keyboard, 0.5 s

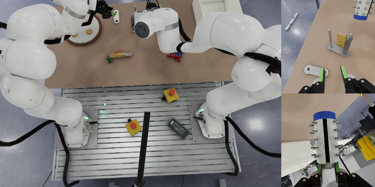R 104 870 737, 31 56 77, -73 -38 57, 28. L -169 930 775, 65 70 29, 42 0 -91, 40. Camera 1083, -1 96 29, 100 1 0

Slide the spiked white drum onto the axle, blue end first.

R> a27 r19 w9 i4 q13 l14 x28
